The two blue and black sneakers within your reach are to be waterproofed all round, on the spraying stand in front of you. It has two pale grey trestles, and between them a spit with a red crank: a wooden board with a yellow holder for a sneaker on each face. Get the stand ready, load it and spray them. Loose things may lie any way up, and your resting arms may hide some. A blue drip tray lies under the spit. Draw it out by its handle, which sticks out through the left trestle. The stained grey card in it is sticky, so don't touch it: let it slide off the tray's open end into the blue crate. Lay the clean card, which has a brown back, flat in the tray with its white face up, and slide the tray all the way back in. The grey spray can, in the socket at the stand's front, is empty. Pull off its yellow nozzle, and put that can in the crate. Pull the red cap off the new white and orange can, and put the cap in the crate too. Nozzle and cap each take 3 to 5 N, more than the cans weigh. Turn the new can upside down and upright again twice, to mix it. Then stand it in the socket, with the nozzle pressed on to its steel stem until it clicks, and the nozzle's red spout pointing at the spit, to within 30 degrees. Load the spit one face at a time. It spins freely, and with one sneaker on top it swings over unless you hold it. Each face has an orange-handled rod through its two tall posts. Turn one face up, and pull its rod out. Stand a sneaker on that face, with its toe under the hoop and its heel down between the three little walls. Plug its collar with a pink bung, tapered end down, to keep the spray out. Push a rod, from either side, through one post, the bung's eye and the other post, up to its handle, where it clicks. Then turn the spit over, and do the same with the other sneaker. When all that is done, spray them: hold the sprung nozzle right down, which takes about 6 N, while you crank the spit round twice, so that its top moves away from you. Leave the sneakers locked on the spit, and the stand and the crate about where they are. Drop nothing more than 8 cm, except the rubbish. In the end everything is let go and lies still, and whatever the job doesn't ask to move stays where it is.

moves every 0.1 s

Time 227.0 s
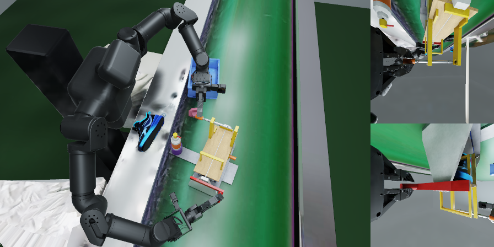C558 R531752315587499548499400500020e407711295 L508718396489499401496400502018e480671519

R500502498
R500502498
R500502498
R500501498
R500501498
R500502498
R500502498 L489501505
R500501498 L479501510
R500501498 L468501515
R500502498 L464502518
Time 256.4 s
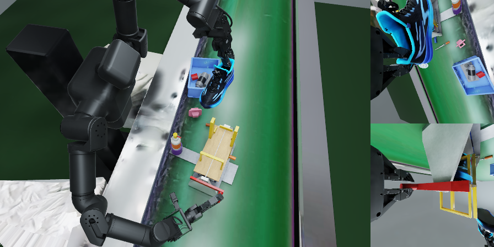C558 R531752315587499548499400500020e407711295 L548685447541591497552479583017e451591460

L529476461501495497490
L523483464501495497490e523508493
L512491476e517506504
L506496473499499498490
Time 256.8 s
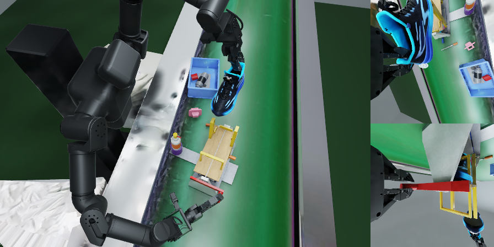C558 R531752315587499548499400500020e407711295 L555680436544590501546476585017e459594457

L502500467501498498490
L502499464501498498490e512506492
L497502466e511505498
L492505465500500499490
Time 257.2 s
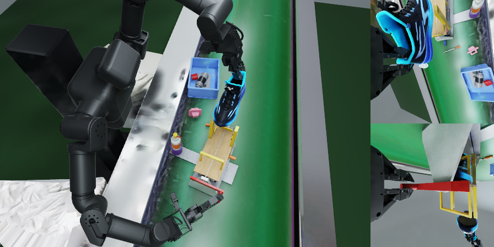C558 R531752315587499548499400500020e407711295 L554682424545589504543474586017e462595454

L493504471
L493505476e508504502
L493505479e510504506
L491506477499500500490
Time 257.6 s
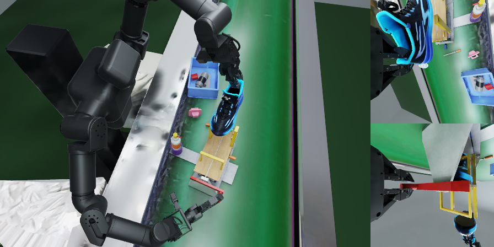C558 R531752315587499548499400500020e407711295 L551685415546589505543473586017e465597454

L493504481
L496501488e510504510
L497500491e514506517
L496501489
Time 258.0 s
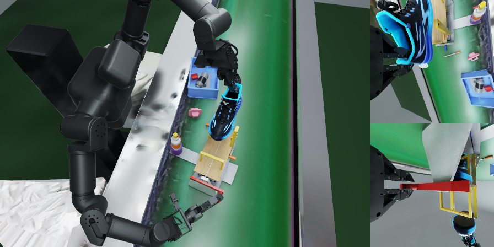C558 R531752315587499548499400500020e407711295 L549686412546589506543472586017e468598457

L496501488
L498500491e510506509
L498500492e514508514
L497501490
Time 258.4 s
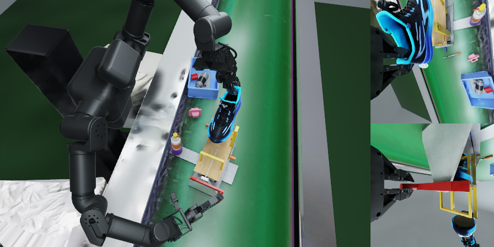C558 R531752315587499548499400500020e407711295 L548687409546589506543472586017e471600459

L497500491
L498499493e510507509
L499498495e510507509
L499499494
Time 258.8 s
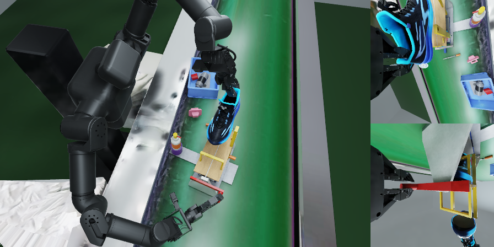C558 R531752315587499548499400500020e407711295 L547688408546589506543472586017e474602462

L500497496
L501497498
L501497498
L501497499
L501497499
L501497499
L501497499
L501497499
L501497499
L500498499
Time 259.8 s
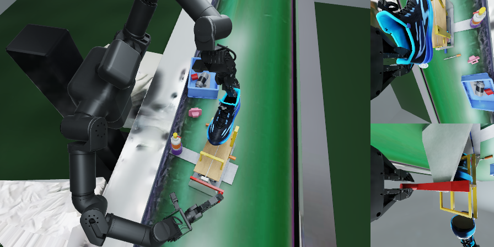C558 R531752315587499548499400500020e407711295 L547687407546589505543473586017e474602462

hold
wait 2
L500502499
L501504498
L502506498501499500490
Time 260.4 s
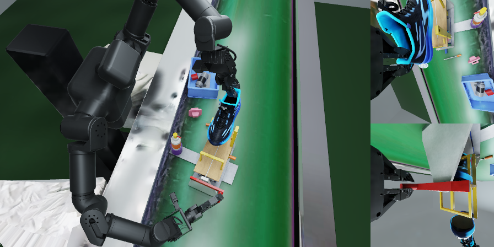C558 R531752315587499548499400500020e407711295 L548687407546588505542473586017e475602462

L501505499e514511508
L502505499e517513513
L501507497
L501507498
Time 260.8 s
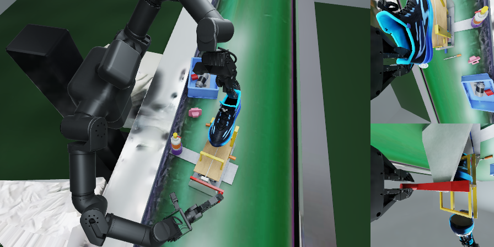C558 R531752315587499548499400500020e407711295 L548689406546588506542472586017e479606464

L501505500
L500506500e509508508
L500507501e510510509
L499508500
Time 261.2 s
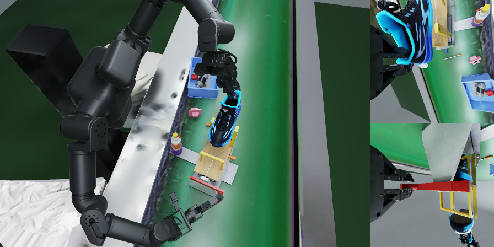C558 R531752315587499548499400500020e407711295 L549691407546588506542472586017e481608466

L499505499
L500505500
L500506501e507507506
L500508501e508508507
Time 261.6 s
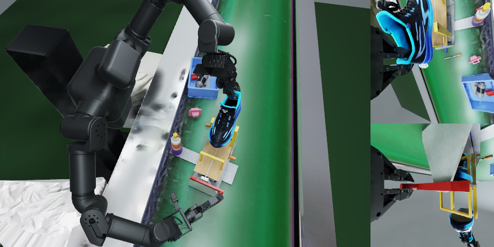C558 R531752315587499548499400500020e407711295 L549692407547588506542472586017e483609467

L500506500
L499503499
hold
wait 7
L502511503
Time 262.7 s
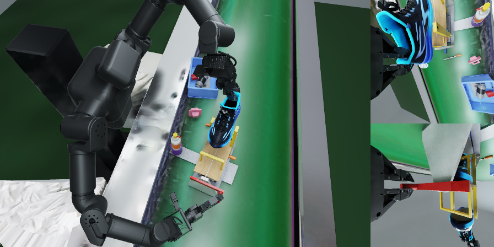C558 R531752315587499548499400500020e407711295 L549694407547588506542472586017e484611468

L503522505
L501531506
L501533505499499501490
L500534502
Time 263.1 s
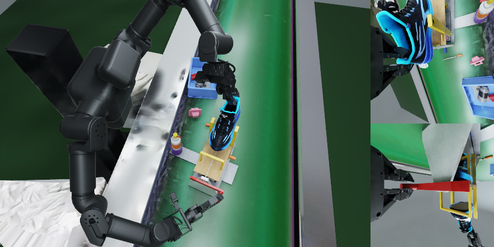C558 R531752315587499548499400500020e407711295 L551705408547588506541472587017e487614470

L500534501e514517502
L498533498e515518500
L496532495
L492526486
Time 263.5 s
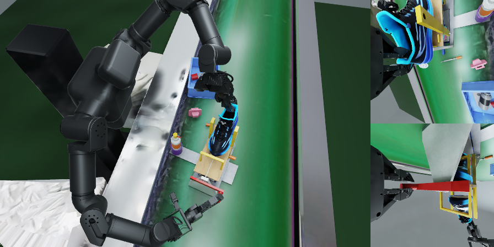C558 R531752315587499548499400500020e407711295 L550717407547588506541473587017e492620469

L490522481
L488517477
L487515476
L492509485e508512495
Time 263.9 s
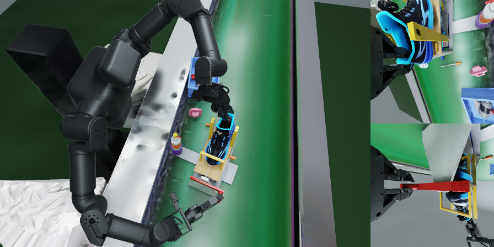C558 R531752315587499548499400500020e407711295 L546724399547588506541472587017e495623462

L493507487e509514498
L494507486499500501490
L495506487
L496505491499500501490
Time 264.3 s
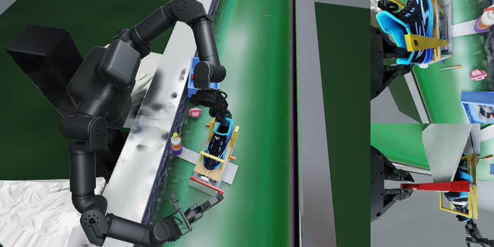C558 R531752315587499548499400500020e407711295 L544726394546589505542473587017e497627461

L497505491
L497505492e506511500
L499506496498500501490e507514507
L500507499496500502490
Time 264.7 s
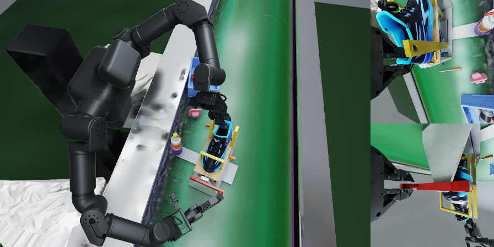C558 R531752315587499548499400500020e407711295 L543728392546589504542474587017e499630461

L500507500496500502490
L499504500
L499504500498500502490
L500505500
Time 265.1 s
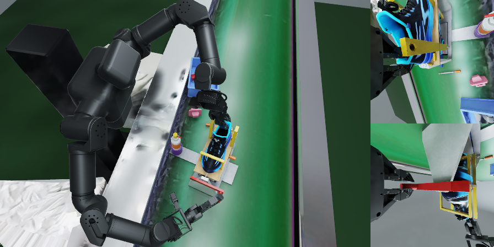C558 R531752315587499548499400500020e407711295 L543730392543590501542479588017e499632463

L501506501497500501490
L501505501497500501490e503509510
L500503502e503508507
L498501500
